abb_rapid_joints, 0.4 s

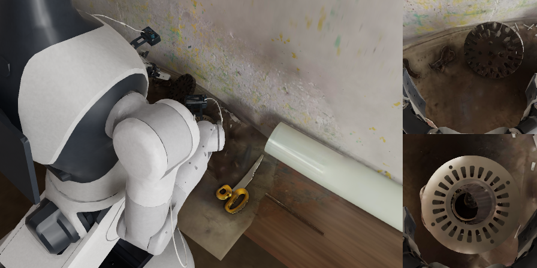R joints -102 -90 74 -98 -97 -29 41, 390 -4 77, 53 52 -67, 71 -71 0, 126. L joints 106 -85 -88 -108 84 -8 -39, 453 241 169, 80 -12 -58, -16 -99 -2, 126. Camera -308 -610 1114, 50 43 -75, 66 -75 0
T_ROB_R: MoveAbsJ [-102.1,-90.0,74.3,-97.6,-96.6,-28.6,41.2], vmax, fine, tool0;
T_ROB_R: g_MoveTo 126.2;
T_ROB_L: MoveAbsJ [105.7,-85.0,-88.4,-108.0,84.1,-7.6,-39.2], vmax, fine, tool0;
T_ROB_L: g_MoveTo 126.2;

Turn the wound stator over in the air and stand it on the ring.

T_ROB_R: MoveAbsJ [-100.6,-90.5,73.8,-94.9,-97.4,-27.9,39.9], vmax, fine, tool0;
T_ROB_R: g_MoveTo 78.4;
